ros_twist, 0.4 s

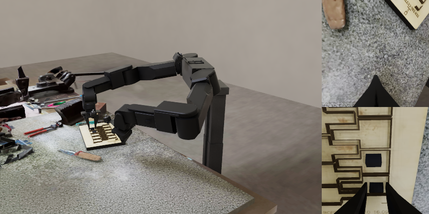R 674 -67 32, -4 17 -98, 98 22 0, 29. L 507 270 99, 5 -32 -95, -60 -77 23, 0. Base. Camera 504 1672 775, -11 -93 -34, -99 12 0

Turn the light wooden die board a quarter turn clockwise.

right_twist: {linear: {x: -0.013, y: 0.024, z: 0.024}, angular: {x: 0.07, y: 0.09, z: -0.13}}
right_gripper: {position: 0.029}
left_twist: {linear: {x: -0.001, y: 0.002, z: 0.000}, angular: {x: 0.00, y: 0.01, z: 0.00}}
left_gripper: {position: 0.000}
cmd_vel: {linear: {x: 0.000, y: 0.000}, angular: {z: 0.000}}
